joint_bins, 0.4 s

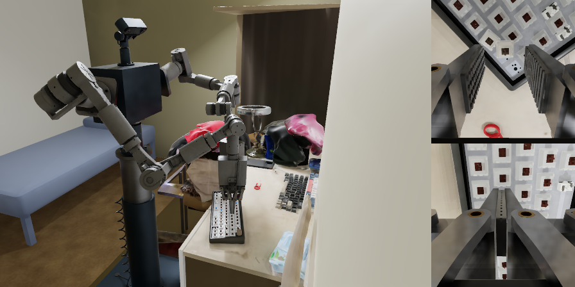R joints -49 97 88 -86 16 120 101, 473 -170 43, 1 0 -100, -95 -30 -1, 0. L joints -6 105 -4 -53 -91 78 28, 439 -32 53, 7 3 -100, -93 35 -6, 33. Camera 745 -1084 639, -32 88 -34, 94 34 0

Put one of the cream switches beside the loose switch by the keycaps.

128 128 128 128 128 128 128 0 126 127 133 127 123 125 128 107
